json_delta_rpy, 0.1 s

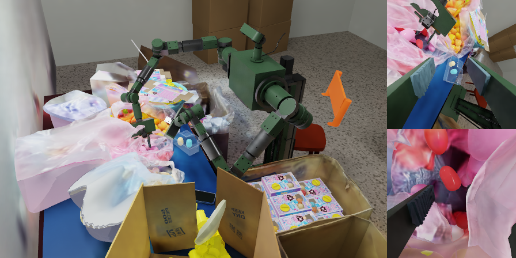R 570 -145 56, -5 34 -94, 99 14 0, 51. L 449 -2 255, -2 -77 -64, -68 -46 57, 52. Camera 874 1471 1286, -28 -78 -56, -94 34 0

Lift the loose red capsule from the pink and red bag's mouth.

{"right": {"position": {"x": -0.7, "y": 1.4, "z": -1.1}}, "left": {"grip": 0.60}}
